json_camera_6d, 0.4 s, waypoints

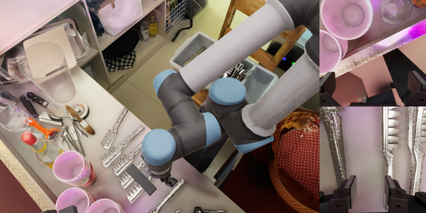R -2 219 815, 1 46 89, -71 -62 33, 34. L -214 314 561, 0 47 88, 37 82 -43, 85. Camera 960, 0 -46 -89
{"right": {"position": [-0.002, 0.219, 0.815], "rotation": [-0.705, 0.632, -0.322, -0.709, -0.625, 0.327], "gripper": 0.034}, "left": {"position": [-0.214, 0.314, 0.561], "rotation": [0.931, -0.324, 0.170, 0.366, 0.823, -0.434], "gripper": 0.085}}

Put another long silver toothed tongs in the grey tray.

{"right": {"position": [0.019, 0.281, 0.783], "rotation": [-0.707, 0.631, -0.320, -0.708, -0.626, 0.328], "gripper": 0.034}, "left": {"position": [-0.214, 0.314, 0.561], "rotation": [0.931, -0.324, 0.170, 0.366, 0.823, -0.434], "gripper": 0.085}}
